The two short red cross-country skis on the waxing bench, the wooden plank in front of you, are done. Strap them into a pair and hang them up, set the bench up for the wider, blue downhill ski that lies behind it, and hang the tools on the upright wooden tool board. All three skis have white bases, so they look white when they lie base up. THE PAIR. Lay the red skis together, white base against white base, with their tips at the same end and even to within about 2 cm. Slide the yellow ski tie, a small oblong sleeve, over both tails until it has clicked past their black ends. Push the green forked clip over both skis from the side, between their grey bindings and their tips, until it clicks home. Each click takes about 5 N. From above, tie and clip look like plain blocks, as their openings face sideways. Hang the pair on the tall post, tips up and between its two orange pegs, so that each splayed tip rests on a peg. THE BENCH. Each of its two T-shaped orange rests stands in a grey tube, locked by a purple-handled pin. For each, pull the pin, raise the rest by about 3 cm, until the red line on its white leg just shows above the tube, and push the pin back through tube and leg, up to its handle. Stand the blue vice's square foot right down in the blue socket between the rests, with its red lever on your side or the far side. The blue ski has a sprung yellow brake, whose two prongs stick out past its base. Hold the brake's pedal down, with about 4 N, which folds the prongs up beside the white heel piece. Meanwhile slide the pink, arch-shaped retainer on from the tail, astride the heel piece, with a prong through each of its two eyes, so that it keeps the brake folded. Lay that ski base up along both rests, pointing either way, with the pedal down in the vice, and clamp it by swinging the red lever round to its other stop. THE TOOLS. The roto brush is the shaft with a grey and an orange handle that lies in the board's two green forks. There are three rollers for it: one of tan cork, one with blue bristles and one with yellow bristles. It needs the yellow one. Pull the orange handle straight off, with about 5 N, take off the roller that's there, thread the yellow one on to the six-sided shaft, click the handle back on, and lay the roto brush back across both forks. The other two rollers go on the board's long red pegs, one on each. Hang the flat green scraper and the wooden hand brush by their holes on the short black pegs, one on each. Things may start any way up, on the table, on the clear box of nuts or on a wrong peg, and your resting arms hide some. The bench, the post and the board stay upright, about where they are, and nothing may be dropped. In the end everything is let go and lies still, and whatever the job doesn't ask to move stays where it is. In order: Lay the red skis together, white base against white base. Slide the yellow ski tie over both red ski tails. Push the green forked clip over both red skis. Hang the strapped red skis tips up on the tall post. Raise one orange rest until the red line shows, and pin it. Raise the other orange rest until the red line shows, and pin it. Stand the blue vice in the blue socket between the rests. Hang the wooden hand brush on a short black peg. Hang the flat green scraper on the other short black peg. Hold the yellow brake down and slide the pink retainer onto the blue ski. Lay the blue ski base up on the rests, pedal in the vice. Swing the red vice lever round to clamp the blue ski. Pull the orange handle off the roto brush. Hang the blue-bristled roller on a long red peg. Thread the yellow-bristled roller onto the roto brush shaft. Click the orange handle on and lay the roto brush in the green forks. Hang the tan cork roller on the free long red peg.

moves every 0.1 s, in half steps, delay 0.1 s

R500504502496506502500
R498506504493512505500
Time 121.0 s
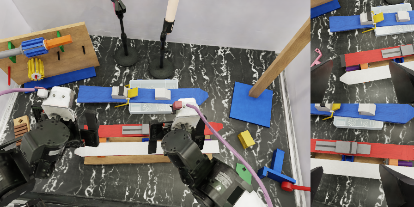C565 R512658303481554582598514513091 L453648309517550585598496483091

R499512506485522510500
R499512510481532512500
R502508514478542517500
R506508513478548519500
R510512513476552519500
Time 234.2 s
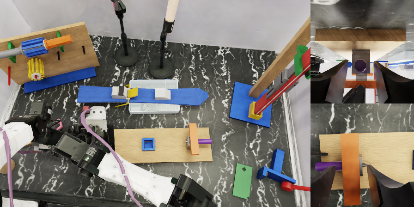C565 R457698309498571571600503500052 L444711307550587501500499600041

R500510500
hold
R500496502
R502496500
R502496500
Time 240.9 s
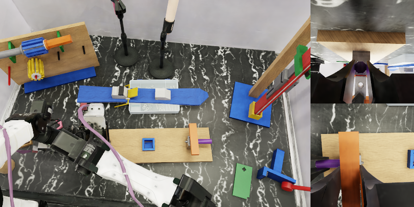C565 R457694309498572570600502501026 L443711307548588498500502600017

L512504497
L508504497
L510504497
L510504497
L510504497
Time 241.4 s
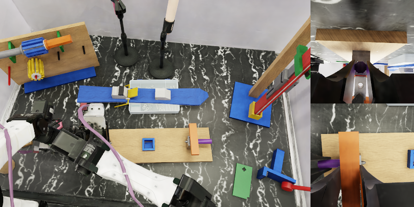C565 R457694309498572570600502501026 L444711307548588499499502600017

L508504499
L508504499
L508504499
L508502499
R500502500500500498524 L504502500500500498528
R500502500500500498524 L500500500500500500528
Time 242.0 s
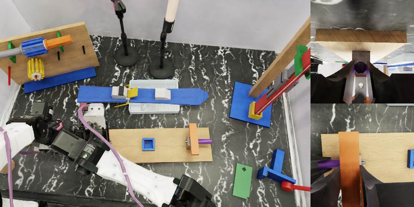C565 R457694309498572570600502501026 L444711307548588501498500600017

R500502500500500498522 L500500500500500500525
R500504498 L496502498
R501502490 L490496497
R500496482 L486488498
R504480465 L475466497
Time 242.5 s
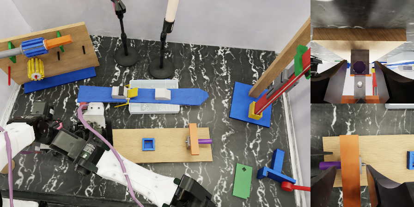C565 R457692310498570571600503500049 L445711307549587501498499600044

R506464451494500499500 L467444496500502504500
R526444445490506503500 L474416501507508509500
R542426447487512510500 L488400501514516514500
R566426464482522514500 L509402493517522524500
R580434479476528519500 L524414483518526530500
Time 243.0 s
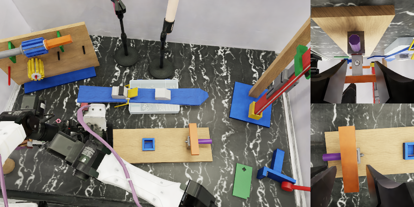C565 R459684306499571570600507495049 L443698309548587507500492600044

R569464484476524515500 L520444480511522529500
R579488491469528514500 L520452484512518533500
R583504484465528514500 L521454489516516536500
R566516476469520508500 L513464494514512533500
R571522472467522510500 L518462498520514534508
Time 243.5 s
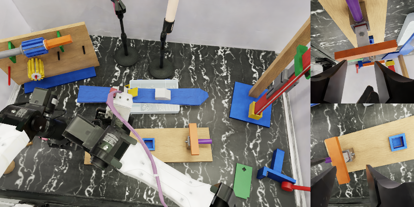C565 R472672308501576565595520475049 L453686305538592509520482596044

R577524473465526514500 L516466502523512538508
R592536473460532517500 L531470504527516541506
R600536476460536519500 L539472507531520543500
R596538477460536523500 L536484518533516544500
R589546469460534523500 L535496526532516549500
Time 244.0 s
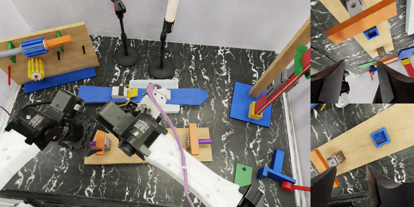C565 R488673309505584555584526453049 L463679302526595518539472588051

R554542465466522518500 L516504532525506539500
R547542470468522520500 L518508536525508539500
R549544474469524524500 L523506538529510539500
R541544471470518520500 L520500536526508533500
R551542474470522522500 L534502532528514535500
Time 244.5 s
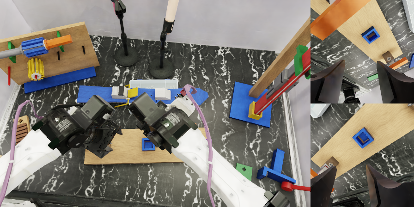C565 R504677308505591542570527434049 L473679302512595528555470578051

R550540476471524526500 L536504536532514536500
R535542470472518521500 L527500539530510533500
R545542473471522524500 L540502536530514533500
R548542476471524528500 L545502539534516534500
R535540472473516523500 L535498540532512531500
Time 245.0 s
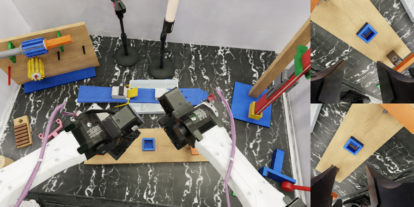C565 R516681308502595532554526420049 L483681302504592538568470567051

R545538473473520525500 L544500531532518532500
R543536475473520529500 L548500533534518534500
R533536472473516525500 L541494538532516531500
R543534475471518528500 L550498530534520532500
R544532477471518528500 L550500528534520536500
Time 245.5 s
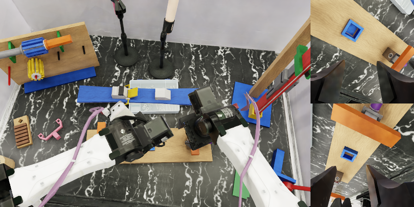C565 R529685309496597524535524410049 L497682303500587549579470554051

R535532470471514528500 L544494529534518532500
R547530472469516528500 L553498524536520532500
R547528470469516528500 L551500522536522534500
R541530469467512526500 L547496527536518532500
R549534468463514527493 L555500522538520532500
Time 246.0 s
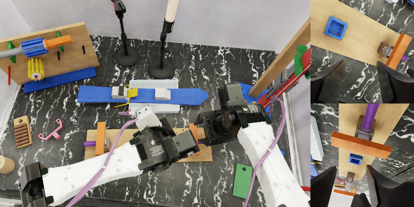C565 R542686311488597520516521404049 L511683302499580560588472538051

R550538466459512527493 L552504518538520536500
R545536469461510529495 L546502519536520534500
R535536474467508526500 L552508514538522536500
R519538476471506526500 L550514512539522538500
R503538475475502523500 L540512515538518536500
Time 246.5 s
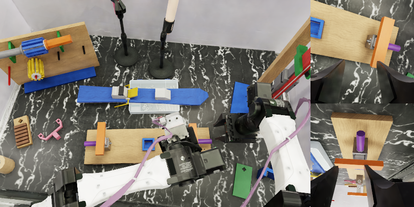C565 R558691311483598510499510401042 L525686299501571570595478521051

R485538476478498523500 L536516514536516536500
R475536475482494520500 L522516516534514534500
R471534475484494518500 L516510520534512532500
R469538475484494518500 L511510521532510531500
R471540475484494516500 L507504523529508527500
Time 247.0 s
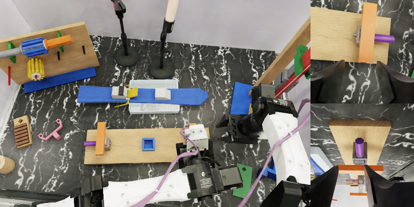C565 R560693311481598508497507400042 L535691296503563577599487507051

R473536475484494516500 L503502524527506523500
R473532475484496516500 L497502523525504523500
R473530475484494516500 L499500522525504521500
R473528473482494516500 L501502522525504521500
R473528473482494516500 L498506520523504522500
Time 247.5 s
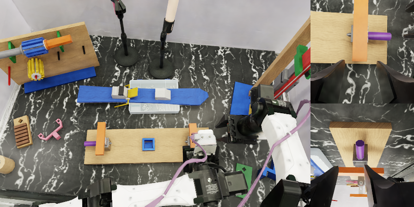C565 R560695311481598508497508400042 L538693295503559580600493501051

R473528473482496516500 L496506521523502522500
R475524473484496516500 L493500523520500518500
R481512478489496511500 L491496525520500516500
R486500486495496507500 L487492526520498516500
R493496491 L485492526520498514500
